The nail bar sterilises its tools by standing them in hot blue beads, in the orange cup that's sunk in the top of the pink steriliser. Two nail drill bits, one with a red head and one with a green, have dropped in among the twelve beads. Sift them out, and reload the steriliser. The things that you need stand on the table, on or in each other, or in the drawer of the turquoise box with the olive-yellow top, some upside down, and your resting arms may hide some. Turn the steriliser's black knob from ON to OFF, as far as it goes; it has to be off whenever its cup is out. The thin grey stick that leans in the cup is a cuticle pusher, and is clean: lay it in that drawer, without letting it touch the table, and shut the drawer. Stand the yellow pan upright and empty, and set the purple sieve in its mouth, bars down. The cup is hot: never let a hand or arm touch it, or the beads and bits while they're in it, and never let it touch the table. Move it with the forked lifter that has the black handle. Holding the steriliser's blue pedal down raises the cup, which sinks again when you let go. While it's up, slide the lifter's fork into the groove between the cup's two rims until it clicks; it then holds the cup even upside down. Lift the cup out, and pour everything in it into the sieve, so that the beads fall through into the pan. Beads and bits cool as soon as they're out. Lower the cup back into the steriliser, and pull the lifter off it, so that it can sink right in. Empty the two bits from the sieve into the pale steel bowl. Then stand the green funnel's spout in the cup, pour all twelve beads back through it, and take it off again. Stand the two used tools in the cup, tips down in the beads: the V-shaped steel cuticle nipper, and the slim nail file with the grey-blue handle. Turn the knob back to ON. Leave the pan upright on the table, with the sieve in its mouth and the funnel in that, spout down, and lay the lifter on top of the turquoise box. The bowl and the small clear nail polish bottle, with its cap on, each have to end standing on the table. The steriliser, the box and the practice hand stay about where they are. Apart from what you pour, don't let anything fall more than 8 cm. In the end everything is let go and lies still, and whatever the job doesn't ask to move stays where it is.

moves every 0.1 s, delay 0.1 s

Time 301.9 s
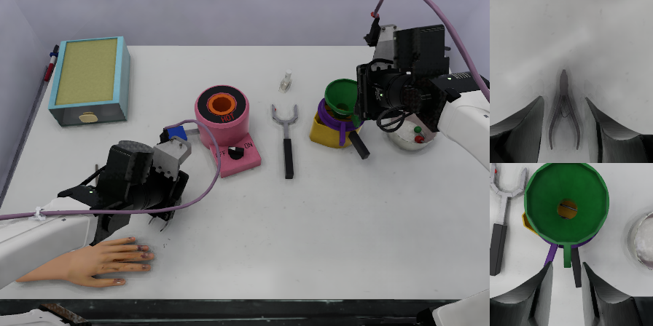C560 R560644368487571569598500519026 L462677333534574558586501449038

L504504509505500498500
L503507507503500498500
L502507505
L501505505
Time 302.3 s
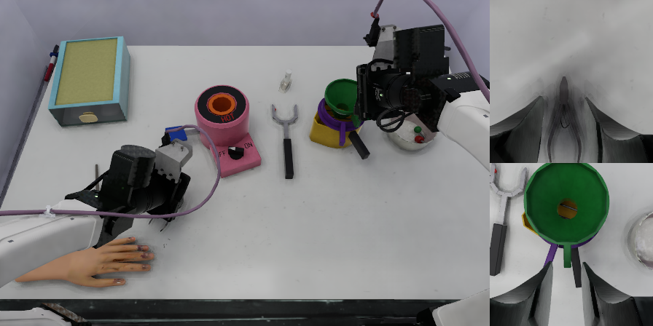C560 R560644368487571569598500519026 L462680334535572560586501449038

L502504505503500498500
L501503504
L501504503
L500506502
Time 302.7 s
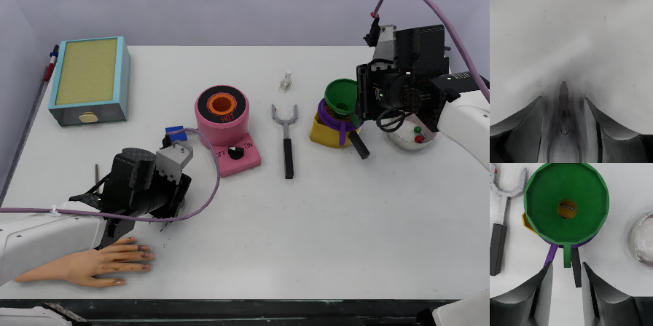C560 R560644368487571569598500519026 L463681335535571561586501449038

L499507500
L498508499
L497508496
L497508496497500501500
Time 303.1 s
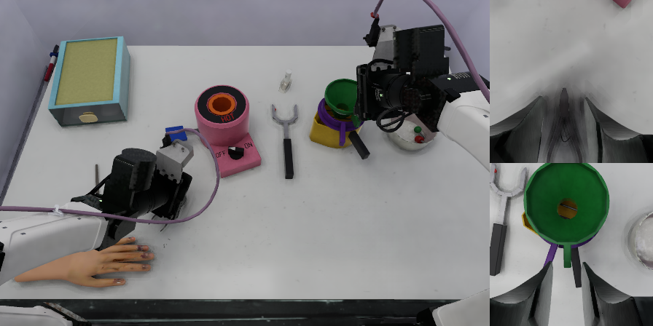C560 R560644368487571569598500519026 L463681337537568563586501449038

L497508495497500502500
L497508495496500502500
L496508495496500502500
L496508494496500502500
L496508495496500502500
L497508494496500502500
L497508494496500502462
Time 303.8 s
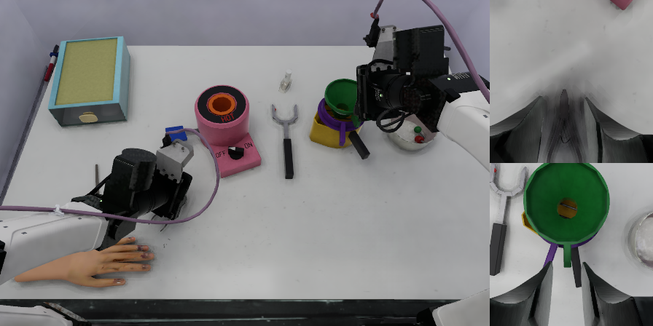C560 R560644368487571569598500519026 L463681337537568564586501449038

L497508494496500502462
L495508495497500502476
L494505494497500503493
L495505494497500503493
